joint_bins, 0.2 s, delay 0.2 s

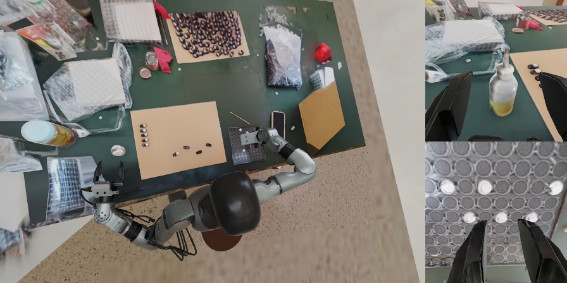R joints -108 -97 122 -20 23 19 51, 206 -276 42, 1 0 -100, 100 -2 1, 27. L joints 22 30 57 -15 -43 17 -55, 191 341 120, 97 -20 -14, -20 -98 2, 61. Camera 176 168 847, 5 -29 -95, -17 -95 28

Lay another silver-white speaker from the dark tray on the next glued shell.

133 131 130 133 129 124 123 84 128 128 128 128 128 128 128 192
